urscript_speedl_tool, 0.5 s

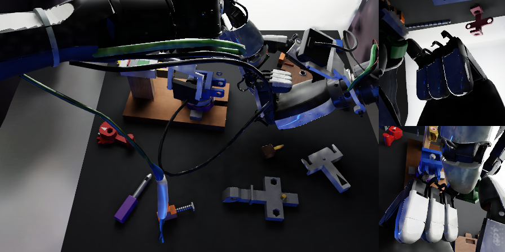R 92 358 386, -46 9 89, 60 -71 38, 22, tips 40 96 67, 43 48 72, 23 74 4, 38 72 -9, 49 71 -26. L 91 356 385, 89 45 9, -23 26 94, 24, tips 34 -97 73, 34 -45 76, 17 -76 7, 31 -76 -4, 42 -80 -24. Camera 463, -2 83 56, 100 3 0

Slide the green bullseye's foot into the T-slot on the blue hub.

speedl(in_tool([0.003, -0.001, -0.044, 0.00, 0.01, 0.00]), a=5) # right
rq_move(170) # right
set_thumb([0.000, 0.002, 0.000]) # right
set_index([0.000, -0.002, 0.001]) # right
set_middle([0.000, 0.000, 0.000]) # right
set_ring([0.000, 0.000, 0.000]) # right
set_little([0.000, 0.000, 0.000]) # right
speedl(in_tool([0.001, -0.001, 0.001, 0.01, 0.00, 0.00]), a=5) # left
rq_move(255) # left
set_thumb([0.000, 0.000, 0.000]) # left
set_index([0.000, 0.000, 0.000]) # left
set_middle([0.000, 0.000, 0.000]) # left
set_ring([0.000, 0.000, 0.000]) # left
set_little([0.000, 0.000, 0.000]) # left
